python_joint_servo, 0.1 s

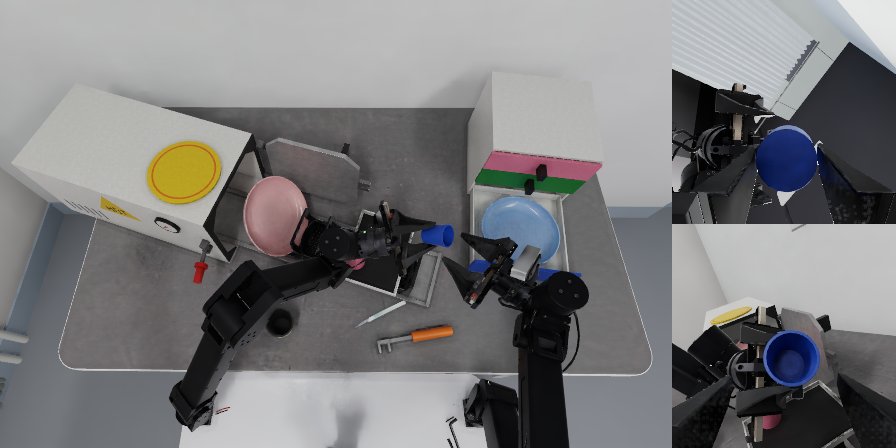R joints -19 49 29 20 -69 15, 273 -222 278, 63 77 -4, 73 -62 -28, 73. L joints -45 127 77 79 40 -142, 308 -179 265, 0 -93 37, 57 31 76, 40. Camera -3 3 982, 42 0 -91, 0 -100 0
right.servo_j([-0.324, 0.848, 0.500, 0.344, -1.213, 0.258])
right.gripper.move(0.073)
left.servo_j([-0.793, 2.216, 1.346, 1.375, 0.703, -2.480])
left.gripper.move(0.040)

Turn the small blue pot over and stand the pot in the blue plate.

right.servo_j([-0.254, 0.878, 0.502, 0.381, -1.123, 0.256])
right.gripper.move(0.074)
left.servo_j([-0.793, 2.216, 1.346, 1.375, 0.703, -2.479])
left.gripper.move(0.033)
